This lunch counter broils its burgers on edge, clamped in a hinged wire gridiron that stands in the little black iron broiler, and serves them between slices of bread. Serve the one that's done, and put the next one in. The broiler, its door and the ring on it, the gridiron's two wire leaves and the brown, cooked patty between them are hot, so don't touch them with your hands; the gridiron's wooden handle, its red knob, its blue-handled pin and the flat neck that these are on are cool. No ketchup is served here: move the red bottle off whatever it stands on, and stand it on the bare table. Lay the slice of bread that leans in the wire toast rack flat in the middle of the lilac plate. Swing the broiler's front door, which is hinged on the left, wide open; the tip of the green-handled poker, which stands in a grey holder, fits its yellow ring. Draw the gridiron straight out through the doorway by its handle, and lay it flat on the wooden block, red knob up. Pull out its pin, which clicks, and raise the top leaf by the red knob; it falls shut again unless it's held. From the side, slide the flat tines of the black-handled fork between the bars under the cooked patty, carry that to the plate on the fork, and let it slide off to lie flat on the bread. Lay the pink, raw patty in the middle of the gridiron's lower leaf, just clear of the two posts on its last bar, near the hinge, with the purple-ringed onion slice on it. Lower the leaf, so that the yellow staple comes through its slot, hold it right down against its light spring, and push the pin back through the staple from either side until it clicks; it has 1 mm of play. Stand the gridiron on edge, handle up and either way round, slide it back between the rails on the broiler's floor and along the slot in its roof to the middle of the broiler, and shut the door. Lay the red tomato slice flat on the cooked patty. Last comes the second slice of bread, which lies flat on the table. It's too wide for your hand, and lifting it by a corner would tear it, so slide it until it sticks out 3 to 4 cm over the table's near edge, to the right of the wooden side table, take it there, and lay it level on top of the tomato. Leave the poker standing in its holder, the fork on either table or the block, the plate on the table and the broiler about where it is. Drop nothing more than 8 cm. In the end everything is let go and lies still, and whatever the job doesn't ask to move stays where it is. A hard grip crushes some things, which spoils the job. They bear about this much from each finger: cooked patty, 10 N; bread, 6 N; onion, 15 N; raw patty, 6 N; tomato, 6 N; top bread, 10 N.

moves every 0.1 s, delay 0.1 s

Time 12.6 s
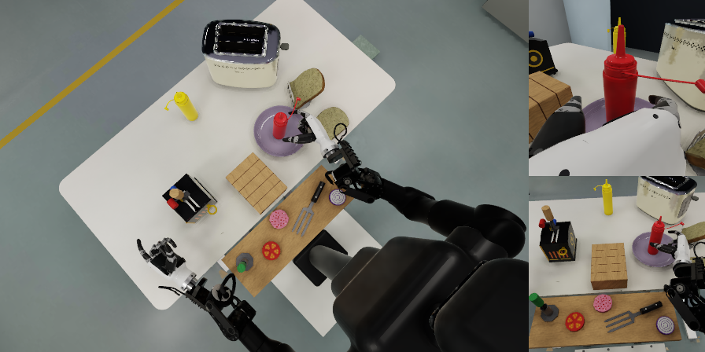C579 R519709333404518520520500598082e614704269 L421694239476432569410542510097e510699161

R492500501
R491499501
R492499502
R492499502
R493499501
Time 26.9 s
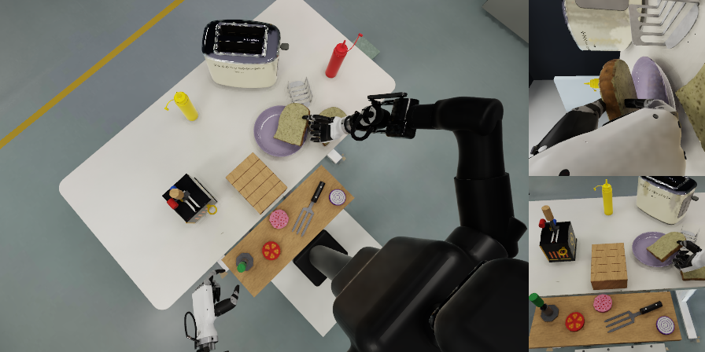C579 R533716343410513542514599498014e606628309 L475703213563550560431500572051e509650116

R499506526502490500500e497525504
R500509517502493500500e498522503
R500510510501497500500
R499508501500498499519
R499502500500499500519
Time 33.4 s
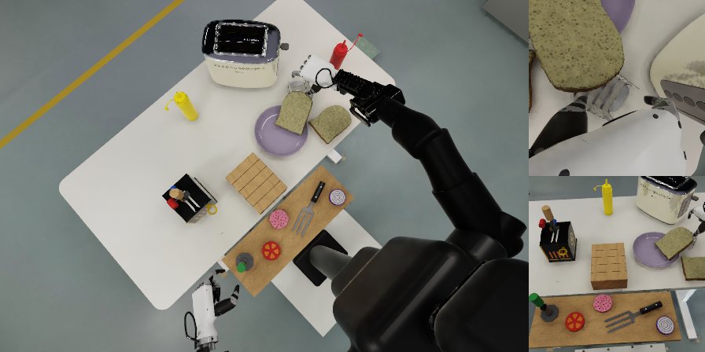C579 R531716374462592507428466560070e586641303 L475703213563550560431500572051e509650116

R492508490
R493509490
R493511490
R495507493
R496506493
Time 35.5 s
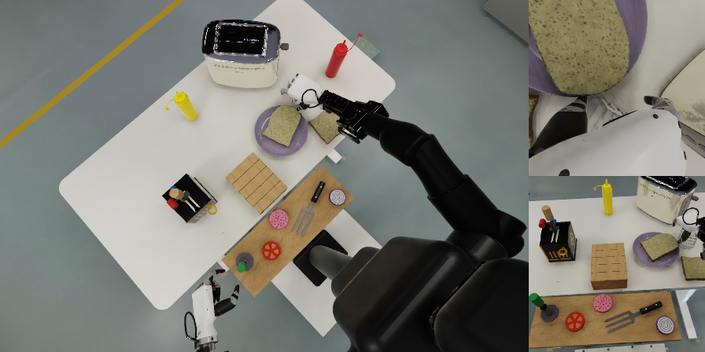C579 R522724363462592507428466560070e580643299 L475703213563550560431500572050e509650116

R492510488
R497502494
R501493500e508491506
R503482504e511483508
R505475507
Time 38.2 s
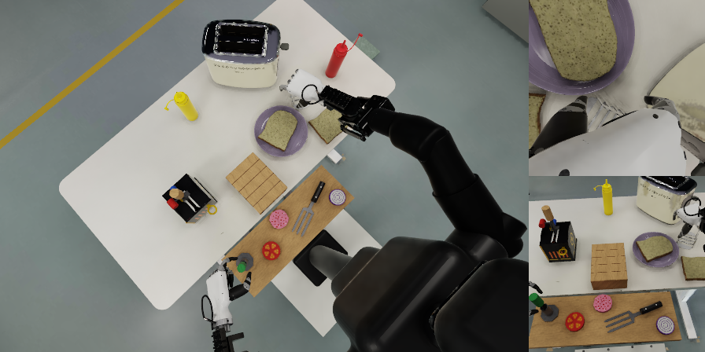C579 R521715361462592507428466560070e582634299 L483710221563550560431500572050e509659118

hold
hold
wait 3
L500500500500500500460
L500500500500500500460
L500500500500500500481
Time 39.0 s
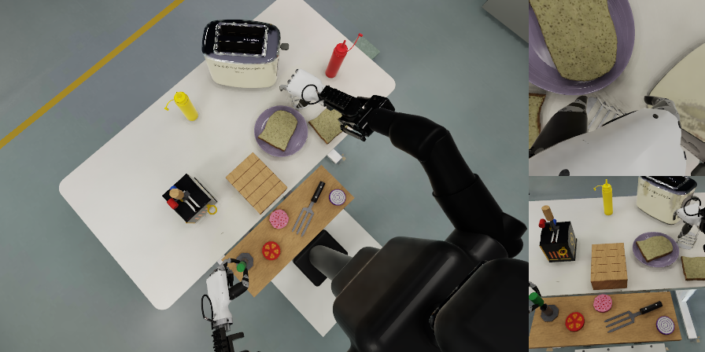C579 R521715361462592507428466560070e582634299 L483710222563550560431500572022e509659118

L500500500500500500483
L500500500500500500483
L500500500500500500483
L500487500
L500474500
L500457500
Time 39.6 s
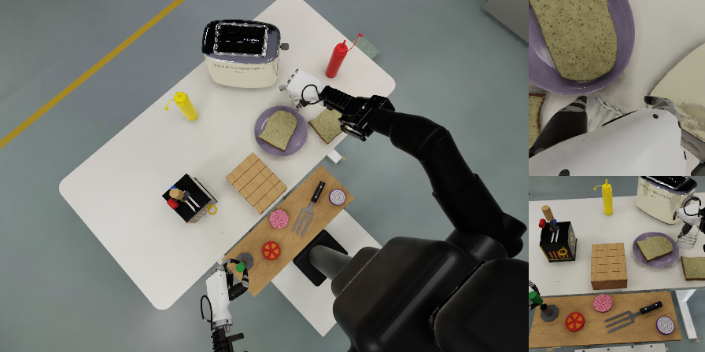C579 R521715361462592507428466560070e582634299 L483708222563549560431501572022e508658118

L500448500
L489458521500499501490
L477473541500497501490
L470477552500498502490
L465473559501498502490e463552544
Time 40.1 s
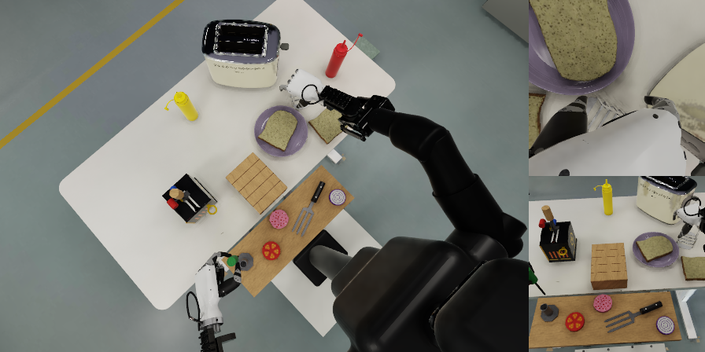C579 R521715361462592507428466560070e582634299 L479689229562549562429501570022e501644121

L465476568e462557559
L466479572502499502490e464546570
L472489561e474528563
L478497547502499500490
L485509527
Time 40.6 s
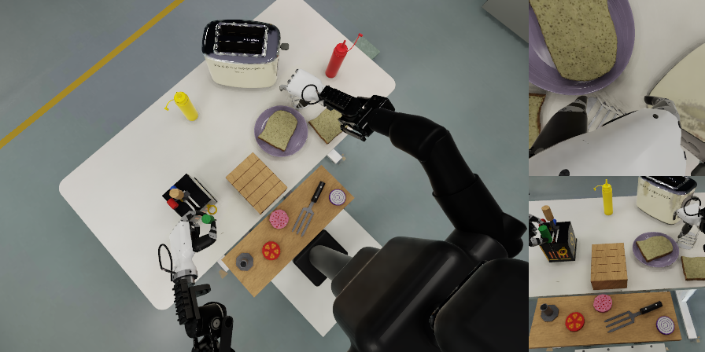C579 R521715361462592507428466560070e582634299 L463683256558550564426500567022e486665146

L493514515
L497519505
L499520502
L500514499
L500506499
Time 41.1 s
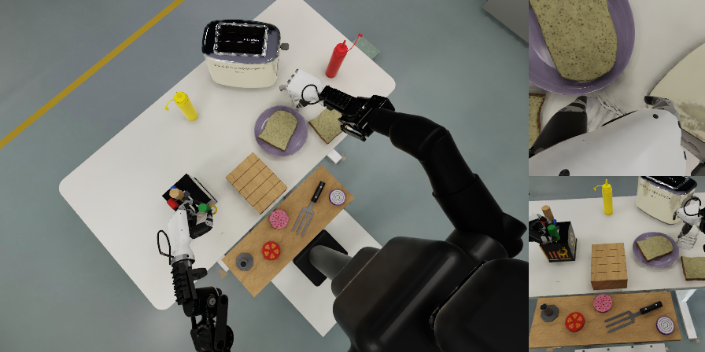C579 R521715361462592507428466560070e582634299 L458691264558550565425500567022e485669154

hold
hold
L505500489500499500490
L509500478
L506500470
L502500468
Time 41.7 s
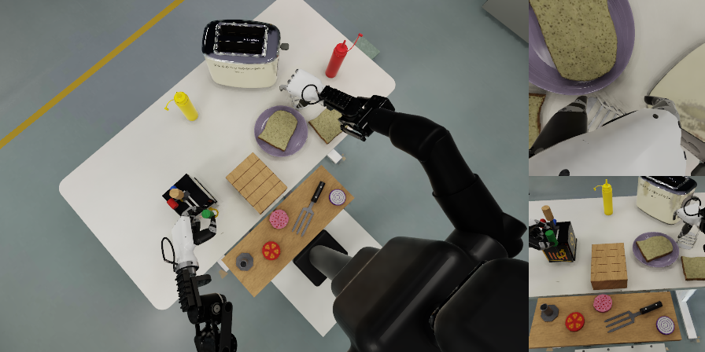C579 R521715361462592507428466560070e582634299 L461692259558549565425500566022e487668148

L497500468
L493500469
L488500470
L484501472
L479501475
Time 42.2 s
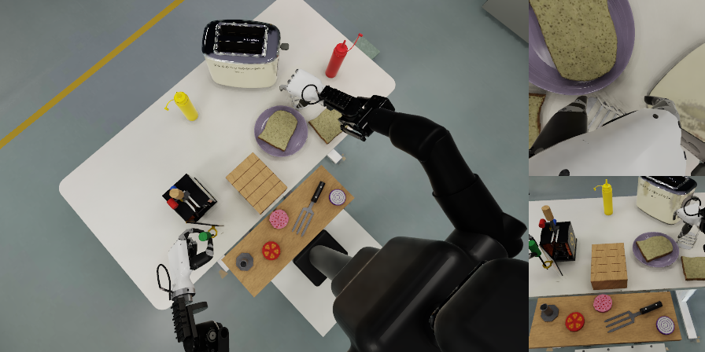C579 R521715361462592507428466560071e582634299 L459691243558549565425500567022e490662136

L476501477
L472500481
L469500485
L473498492
L479498496
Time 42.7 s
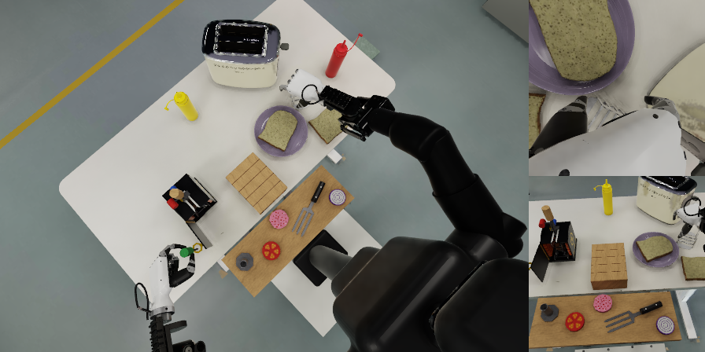C579 R521715361462592507428466560071e582634299 L446692234558550565425500566022e491659134

L489499499
L496499500
hold
hold
hold
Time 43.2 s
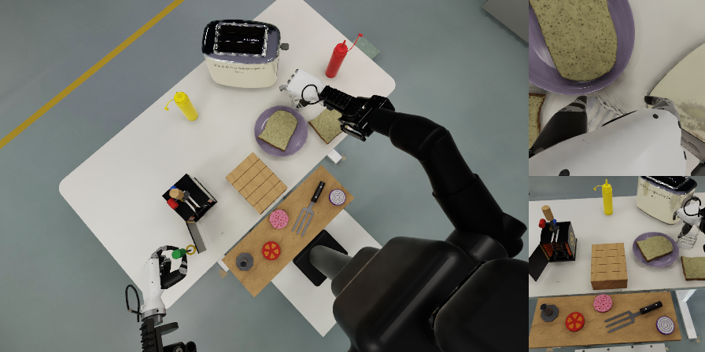C579 R521715361462592507428466560071e583633300 L442692233557550565425500566022e490658136

R497496488497497502496 L502486501
R495493476494493503500 L503473501
R491486463489488505484 L503464486501504502490
R490481455486485507485 L504465470500508502490
R494479449485485509479 L526486472499504501490
R497481445485486511485e531488512 L549505482
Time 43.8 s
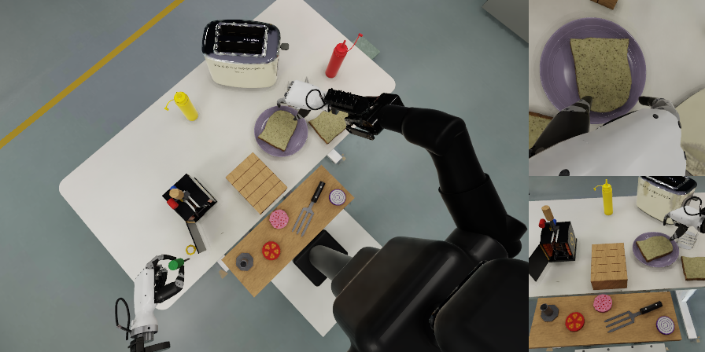C579 R518710344456588482419470551053e588628302 L445678227561549562429498570022e491648132

R501485443490489515488e533496514 L565525488497503499490
R505488444494494520493 L564533490496504499490
R508495443498497520500 L561535491496502498490
R508490446501501524500e589576519 L557533491497501498490
R510487454504503524500e579581506 L541529495
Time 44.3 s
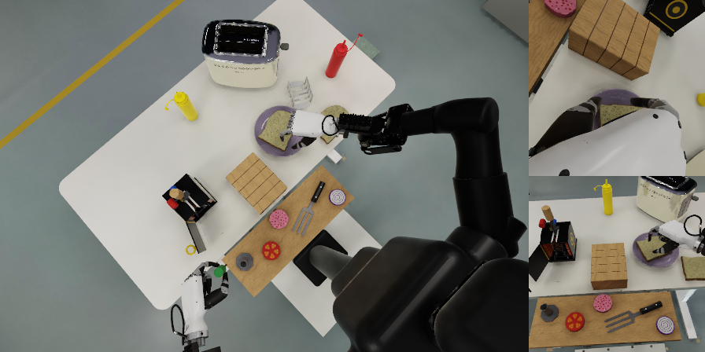C579 R519707315443573463419458540035e609633309 L474688222562550560431498572022e498621130

R511484461506504523500e566578495 L524528497
R510486480505505517500e548556491 L509529499
R509493494502505509500e530534491 L503530501
R506502501498503501500 L498526501
L498522501
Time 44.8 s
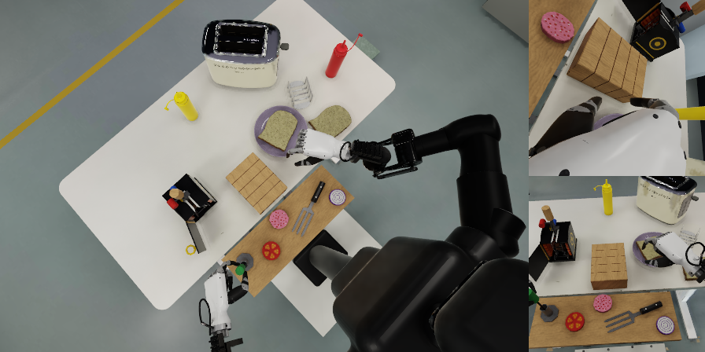C579 R521703303427560468432438539035e629657310 L484704221563550559432499573022e499637124

L499516501
Re508512496 L499512501
Re508512496 L499506500
L499502500
hold
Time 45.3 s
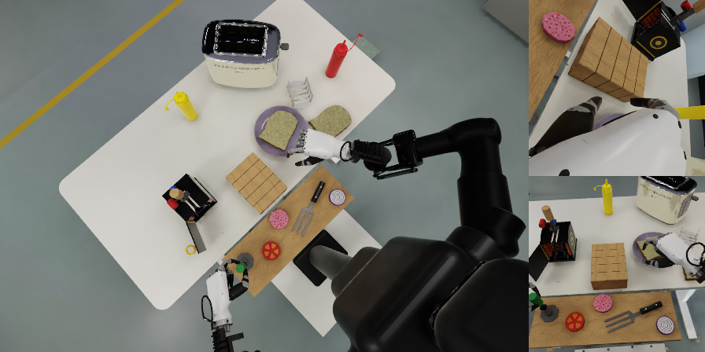C579 R522703303427560468432439540035e632659309 L483710221563550560431499573022e500647122

R499498501
hold
hold
hold
hold
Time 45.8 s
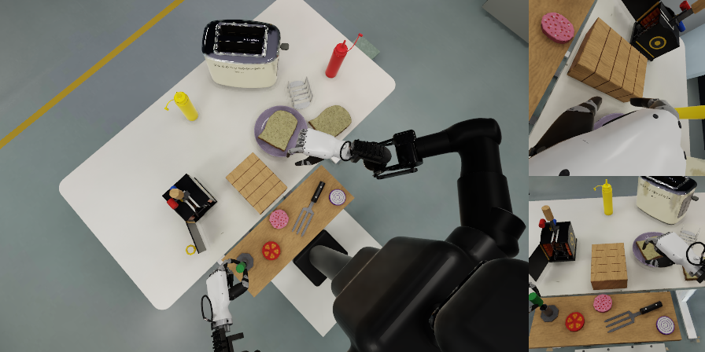C579 R522703303427560468432439540035e632660309 L483710221563550560431499573022e500647122

hold
L500500500500499500524
L500500500500499500524
L501500500500500500513
L501500500500500500505
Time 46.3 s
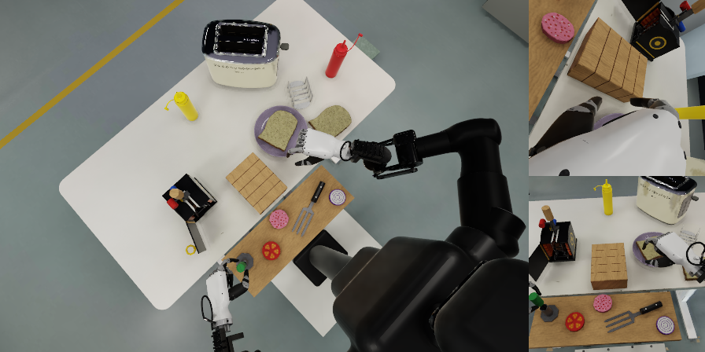C579 R522703303427560468432439540035e632660308 L483710221562550560431499572033e500647122

hold
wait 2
L491491492
L483482484
L467474493499501501500
L457471506
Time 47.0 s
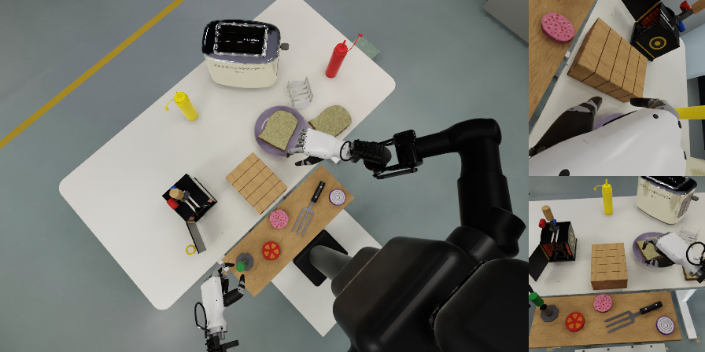C579 R522703303427560468432439540035e632660308 L480706219563549561431499572034e500640122

L449467525500501501506
L446469537501501501506
L447468547504498502507
L449470550504495502506
L458471554503496501507
